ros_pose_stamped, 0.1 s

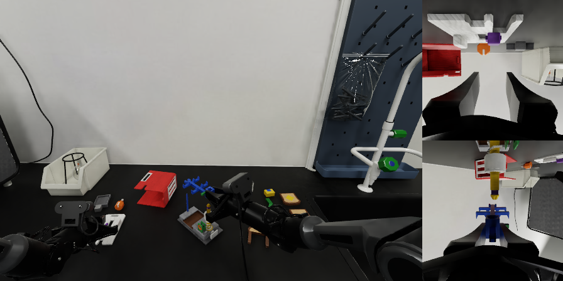R 477 -20 163, 70 71 -8, -71 70 1, 20. L 470 335 64, 94 6 -35, -6 100 0, 32. Camera -1 -16 531, 92 0 -39, 0 -100 0
right_pose: {position: {x: 0.4769, y: -0.0195, z: 0.1626}, orientation: {x: -0.282, y: 0.678, z: 0.265, w: 0.624}}
right_gripper: {position: 0.0199}
left_pose: {position: {x: 0.4704, y: 0.3354, z: 0.0644}, orientation: {x: -0.026, y: 0.820, z: 0.020, w: 0.572}}
left_gripper: {position: 0.0320}

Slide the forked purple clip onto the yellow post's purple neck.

right_pose: {position: {x: 0.4750, y: -0.0165, z: 0.1544}, orientation: {x: -0.286, y: 0.677, z: 0.264, w: 0.624}}
right_gripper: {position: 0.0000}
left_pose: {position: {x: 0.4705, y: 0.3354, z: 0.0645}, orientation: {x: -0.026, y: 0.820, z: 0.019, w: 0.572}}
left_gripper: {position: 0.0314}
